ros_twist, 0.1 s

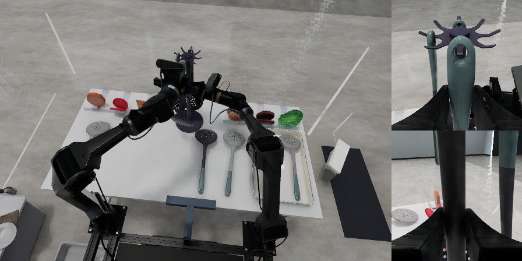R 504 41 258, 29 96 -2, 96 -29 1, 19. L 417 56 392, 94 -12 -33, -14 -99 -1, 22. Camera -133 -40 913, 54 4 -84, 11 -99 3

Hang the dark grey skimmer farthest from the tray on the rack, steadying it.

right_twist: {linear: {x: 0.000, y: 0.000, z: 0.000}, angular: {x: 0.00, y: 0.00, z: 0.00}}
right_gripper: {position: 0.000}
left_twist: {linear: {x: 0.029, y: -0.001, z: -0.009}, angular: {x: 0.00, y: 0.00, z: 0.00}}
left_gripper: {position: 0.000}
